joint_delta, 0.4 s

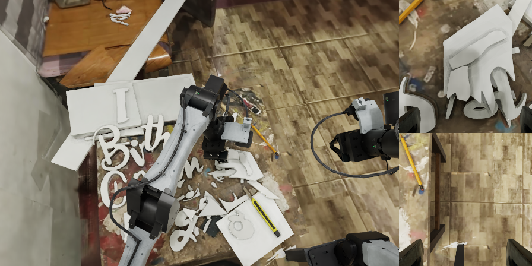R joints -9 66 65 -64 -3 -8, 259 -340 205, 42 0 -91, 0 -100 0, 68. L joints -38 152 155 -88 27 76, 358 -64 97, -23 -40 -88, -90 43 4, 84. Camera 96 83 803, 42 -10 -90, -23 -97 0

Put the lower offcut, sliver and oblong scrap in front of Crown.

R500500500500500500499 L484499397599505494499
